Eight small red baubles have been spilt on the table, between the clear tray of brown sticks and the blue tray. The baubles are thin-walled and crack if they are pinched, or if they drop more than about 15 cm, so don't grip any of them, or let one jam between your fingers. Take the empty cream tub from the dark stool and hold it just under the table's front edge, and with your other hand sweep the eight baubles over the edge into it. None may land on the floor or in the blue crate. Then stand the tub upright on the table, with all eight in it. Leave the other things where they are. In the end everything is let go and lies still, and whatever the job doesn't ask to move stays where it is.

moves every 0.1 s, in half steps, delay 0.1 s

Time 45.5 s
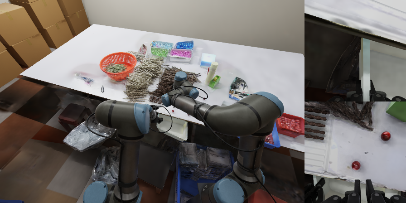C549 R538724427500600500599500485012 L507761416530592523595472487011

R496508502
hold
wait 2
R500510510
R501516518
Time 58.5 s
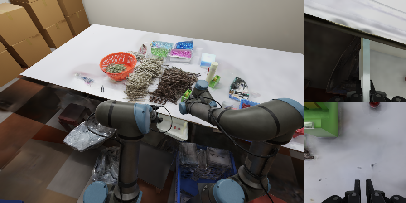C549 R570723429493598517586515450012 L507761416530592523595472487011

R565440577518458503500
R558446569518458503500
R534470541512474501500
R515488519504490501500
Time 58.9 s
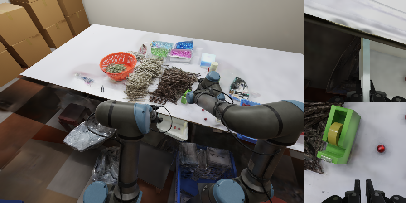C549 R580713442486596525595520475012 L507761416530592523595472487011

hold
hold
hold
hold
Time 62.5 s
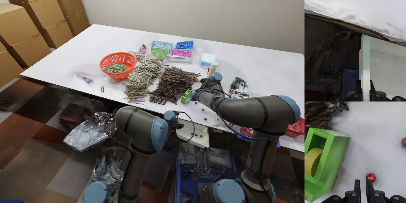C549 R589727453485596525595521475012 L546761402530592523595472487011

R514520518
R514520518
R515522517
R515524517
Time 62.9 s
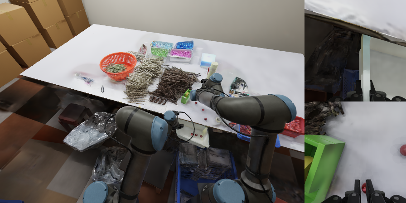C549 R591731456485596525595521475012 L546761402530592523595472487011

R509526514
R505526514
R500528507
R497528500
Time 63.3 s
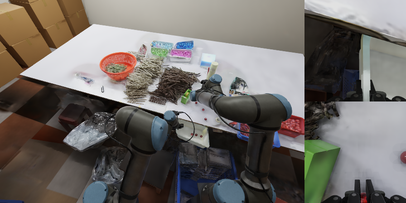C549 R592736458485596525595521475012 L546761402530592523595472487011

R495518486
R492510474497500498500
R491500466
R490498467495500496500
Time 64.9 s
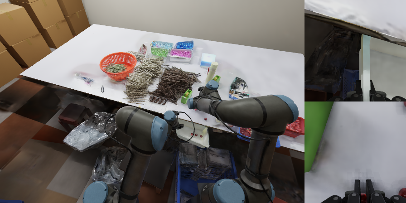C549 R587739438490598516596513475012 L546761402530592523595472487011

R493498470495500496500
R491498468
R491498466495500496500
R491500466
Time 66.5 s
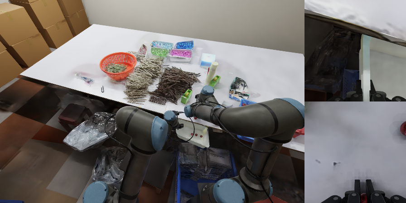C549 R581739415497600504597504474012 L546761402530592523595472487011

R491500468497500498500
R491498468495498496500
R493500467495498496500
R494500465495500496500
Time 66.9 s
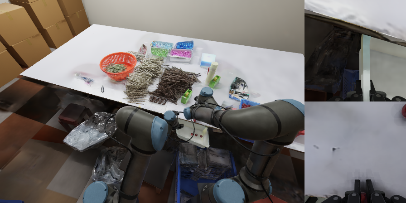C549 R579739409499600502597501475012 L546761402530592523595472487011

R493500467
R501484486498506499500
R509470504500510500500
R529454537500514500500
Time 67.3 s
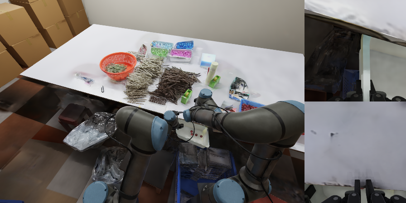C549 R579737406500600500596500472012 L546761402530592523595472487011

R542448557500514500500
R559438578500514500500
R565436583500514500500
R563438579500514500500
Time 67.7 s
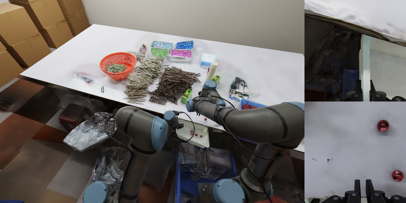C549 R588726419500600500593500464012 L546761402530592523595472487011

R557446571500514500500
R532470540500508500500
R517488518
hold
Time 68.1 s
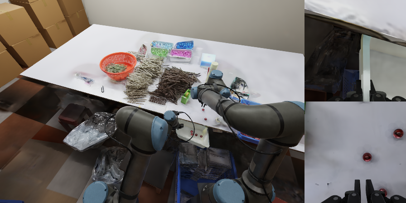C549 R595720428500600500591500458012 L546761402530592523595472487011

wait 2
R505508506
R510516513
R515522519
R517522521
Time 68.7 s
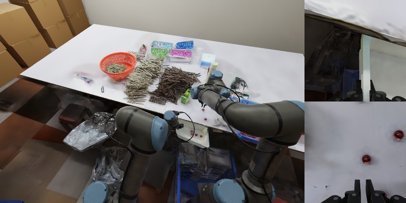C549 R596722429500600500591500458012 L546761402530592523595472487011

R516522522
R514522521
R514522521
R514520518
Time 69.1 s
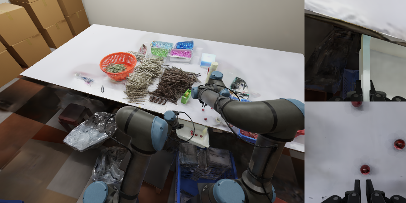C549 R599726433500600500591500458012 L546761402530592523595472487011

R515520519
R514520521
R514522521
R514522521
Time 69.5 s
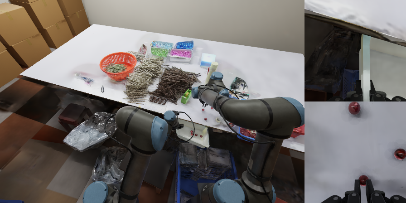C549 R602730436500600500591500458012 L546761402530592523595472487011

R514522518
R511524516
R509526512
R505530506
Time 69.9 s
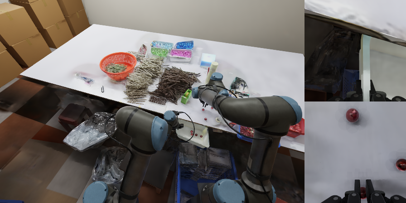C549 R604734439500600500591500458012 L546761402530592523595472487011

R502530504
R494524491
R490516480
R487506470
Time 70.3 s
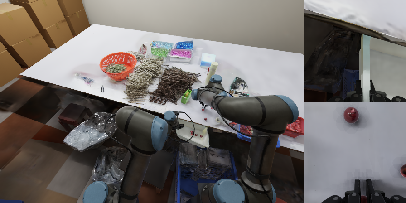C549 R603739438500600500591500458012 L546761402530592523595472487011

R486500472
R485498471
R485498471
R485498471
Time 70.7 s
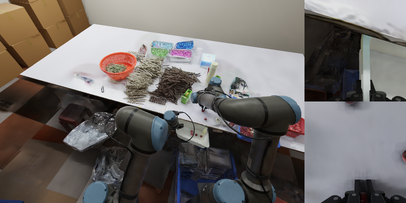C549 R601739432500600500591500458012 L546761402530592523595472487011

R485498471
R485498471
R485498473
R485498473
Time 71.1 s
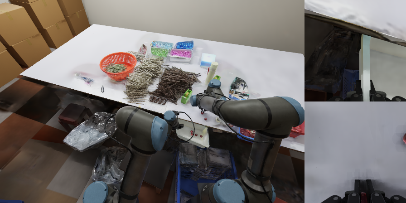C549 R599739427500600500591500458012 L546761402530592523595472487011

R485498473
R485498471
R485498471
R485498471
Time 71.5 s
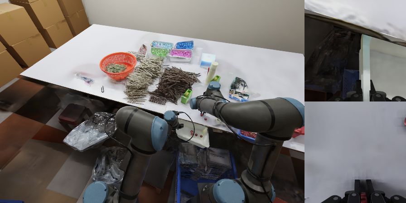C549 R596739422500600500591500458012 L546761402530592523595472487011

R485498471
R485498471
R486498472
R485498473
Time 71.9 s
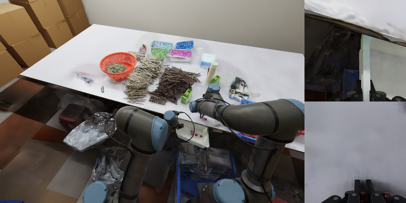C549 R594739416500600500591500458012 L546761402530592523595472487011

R485498471
R485498471
R485498471
R483498472
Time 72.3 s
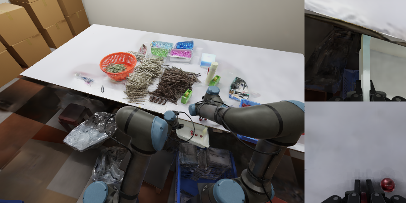C549 R592739411500600500591500458012 L546761402530592523595472487011

R483498469
R485498471
R486500472
R485500473
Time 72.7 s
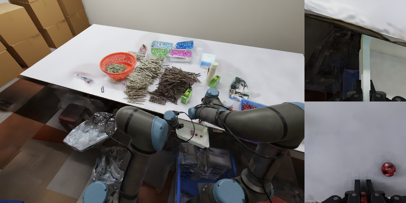C549 R589739406500600500591500458012 L546761402530592523595472487011

R485498473
R493484490
R501470508500498500500
R516454542
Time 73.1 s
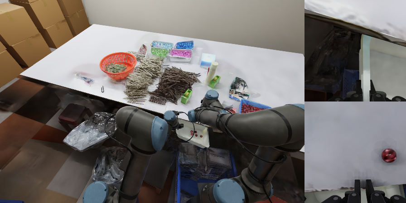C549 R588737403500600500591500459012 L546761402530592523595472487011

R525448567500496500500
R535440590
R539438598500496500500
R541432604
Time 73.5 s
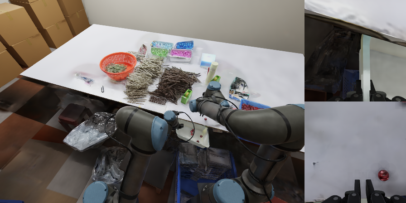C549 R593726417500600500592500460012 L546761402530592523595472487011

R541432604500496500500
R539432603
R541434602500496500500
R535440592
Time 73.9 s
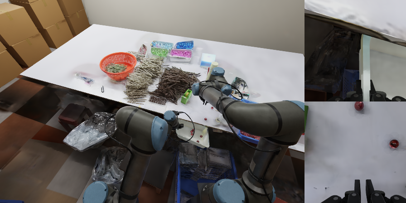C549 R600714436500600500593500462012 L546761402530592523595472487011

R532446583500496500500
R518468549
R509488522
hold
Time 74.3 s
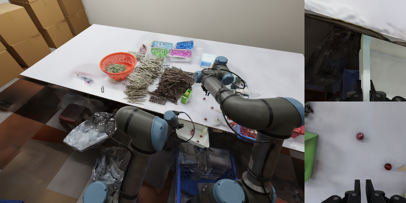C549 R604707447500600500593500464012 L546761402530592523595472487011

hold
R502510507
R506518515
R509524522
R510522523
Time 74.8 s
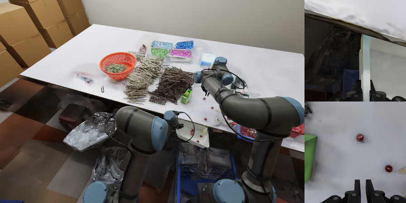C549 R605710449500600500593500464012 L546761402530592523595472487011

R510522523
R509522524
R509522524
R509522522
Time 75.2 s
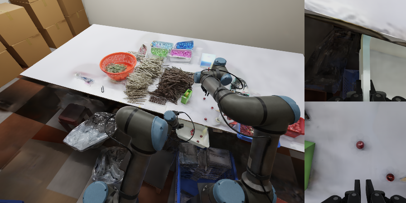C549 R607714453500600500593500464012 L546761402530592523595472487011

R509520522
R509522522
R509522524
R510524523
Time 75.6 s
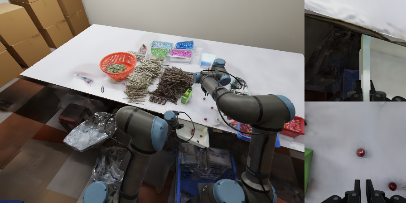C549 R608718456500600500593500464012 L546761402530592523595472487011

R509522524
R510522523
R510522523
R509522522
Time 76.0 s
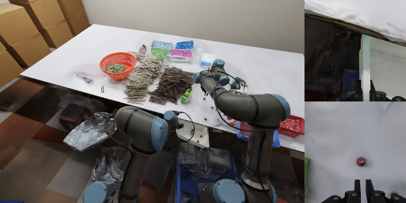C549 R610722460500600500593500464012 L546761402530592523595472487011

R509522522
R509522522
R510522523
R507522523
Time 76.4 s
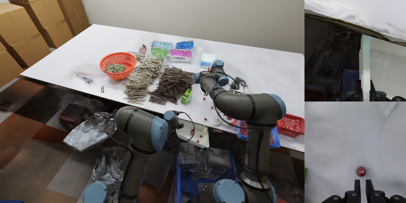C549 R611727464500600500593500464012 L546761402530592523595472487011

R509522524
R509524522
R510524523
R509522522
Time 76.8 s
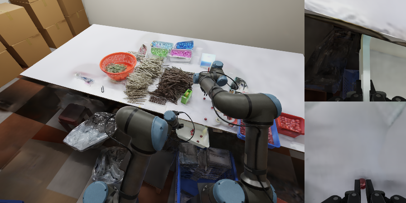C549 R613731468500600500593500464012 L546761402530592523595472487011

R507524518
R506526512
R504530505
R502530504
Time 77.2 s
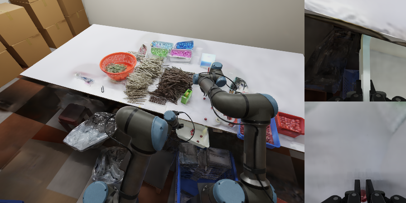C549 R614736470500600500593500464012 L546761402530592523595472487011

R497524490
R493518480
R489506469
R486498472
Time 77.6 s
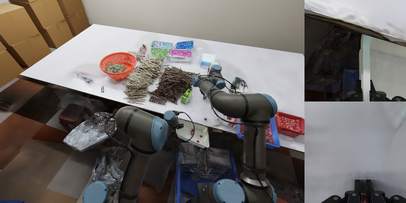C549 R613740467500600500593500464012 L546761402530592523595472487011

R485496471
R486496472
R486496469
R487496470
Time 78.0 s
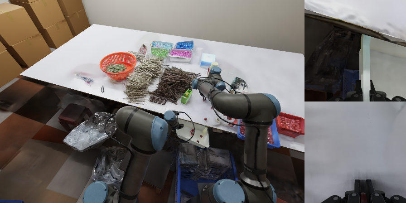C549 R611739462500600500593500464012 L546761402530592523595472487011

R485496471
R488496473
R486496472
R488496473
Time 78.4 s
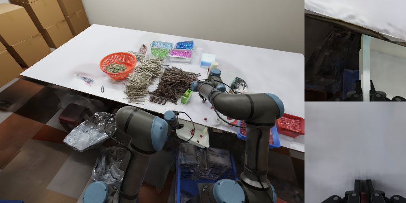C549 R609739456500600500593499464012 L546761402530592523595472487011

R485496471
R487498470
R486498469
R487498470
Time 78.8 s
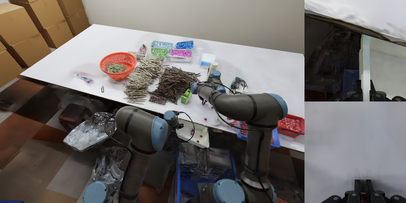C549 R606739451500600500593499464012 L546761402530592523595472487011

R485496471
R488496473
R486496472
R486496472
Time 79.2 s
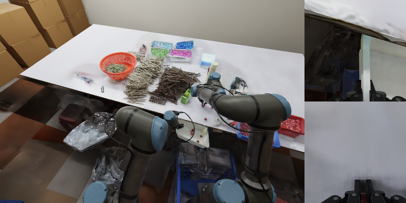C549 R604739446500600500593499464012 L546761402530592523595472487011

R485496471
R486498472
R487498470
R486498469
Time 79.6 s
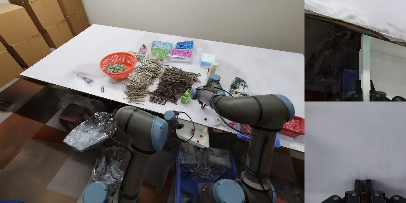C549 R602739440500600500593499464012 L546761402530592523595472487011

R486496469
R486496472
R488496473
R486498472
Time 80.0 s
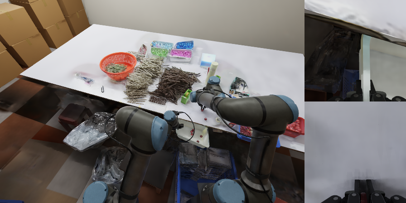C549 R600739435501600500593499464012 L546761402530592523595472487011

R485498471
R485498471
R486496472
R487498470
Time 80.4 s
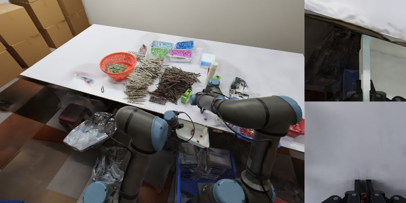C549 R598739429501600500593499464012 L546761402530592523595472487011

R486498469
R486498472
R486496472
R486496472
